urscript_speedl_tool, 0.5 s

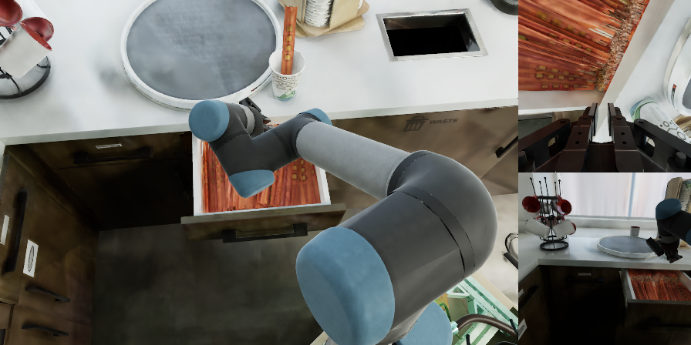R 16 864 561, 39 79 48, -40 -32 86, 13. Camera 918, 0 90 45, 100 0 0

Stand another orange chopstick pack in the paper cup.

speedl(in_tool([0.124, -0.018, 0.092, 0.49, 0.31, -1.64]), a=5)
rq_move(216)
